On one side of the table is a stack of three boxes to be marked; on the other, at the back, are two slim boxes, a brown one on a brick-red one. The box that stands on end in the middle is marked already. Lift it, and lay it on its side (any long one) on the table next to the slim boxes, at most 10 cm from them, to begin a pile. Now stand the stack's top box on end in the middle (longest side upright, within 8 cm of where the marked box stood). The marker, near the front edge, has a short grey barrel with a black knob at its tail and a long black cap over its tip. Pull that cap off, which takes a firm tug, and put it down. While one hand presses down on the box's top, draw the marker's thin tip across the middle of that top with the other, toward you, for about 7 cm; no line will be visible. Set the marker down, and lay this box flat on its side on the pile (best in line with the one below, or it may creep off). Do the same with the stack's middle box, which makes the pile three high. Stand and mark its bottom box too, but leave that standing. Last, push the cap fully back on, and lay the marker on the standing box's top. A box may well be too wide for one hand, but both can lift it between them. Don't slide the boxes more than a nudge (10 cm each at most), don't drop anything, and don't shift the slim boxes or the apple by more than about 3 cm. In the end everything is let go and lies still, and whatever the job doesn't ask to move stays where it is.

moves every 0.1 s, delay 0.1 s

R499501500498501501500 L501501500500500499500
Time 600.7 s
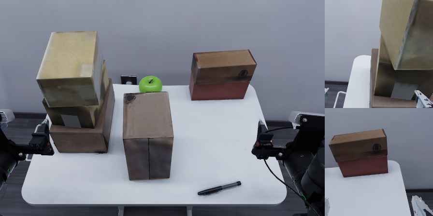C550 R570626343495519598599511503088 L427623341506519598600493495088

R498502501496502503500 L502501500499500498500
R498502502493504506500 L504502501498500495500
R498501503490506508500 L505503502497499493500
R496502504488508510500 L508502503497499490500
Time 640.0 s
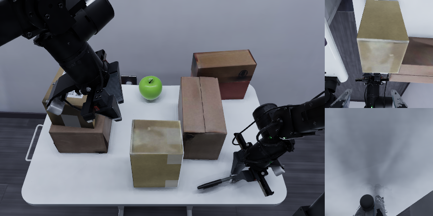C550 R551664329464593497525506403009 L482604334540592499499502600039

R485454472491509503492
R474453470491507503492
R469455471490505502492
R465457476491504500492
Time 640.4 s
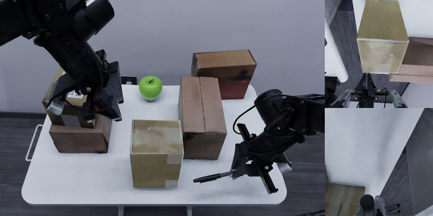C550 R542646322462592495521503402009 L482604334540592499499502600039

R465458478492504499492
R465460483493506498492
R464462489493508498492
R463466499493510497492
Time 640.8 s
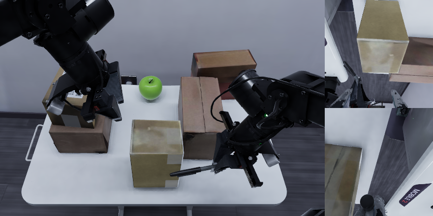C550 R528631319462592494519502402009 L482604334540592499499502600039

R462469507493511497492
R468478512495510497492
R473485513495508497492
R478489512496507497492
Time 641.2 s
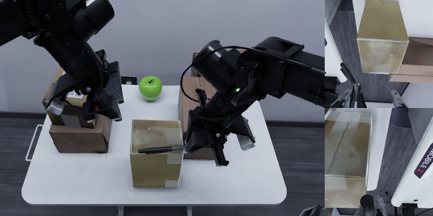C550 R512619326462593496508499400009 L482604334540592499499502600039

R487494506496505497492
R490495504496504498492
R490495504496503498492
R489495505497503498492
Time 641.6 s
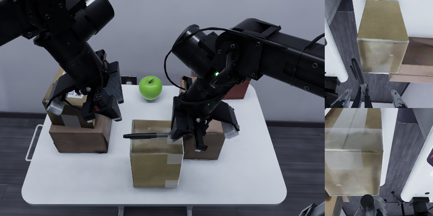C550 R506616329462593497505499400009 L482604334540592499499502600039

R492497503497503498492
R495498501497502498492
R496499500497502498492
R499501498497502498492
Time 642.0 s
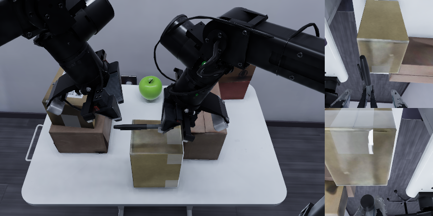C550 R502614332463593498503499400009 L482604334540592499499502600039

R497499499497502499492
R494496502497502499492
R496498500497502499492
R501502496496502498492
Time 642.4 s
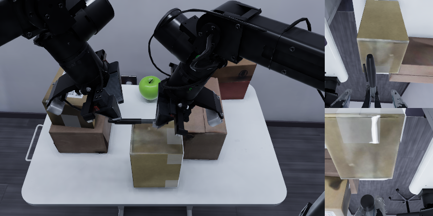C550 R499612334462592499502500400008 L482604334540592499499502600039

R503503495496501498492
R503503495497501498492
R503503495497501499492
R503502495497501499492
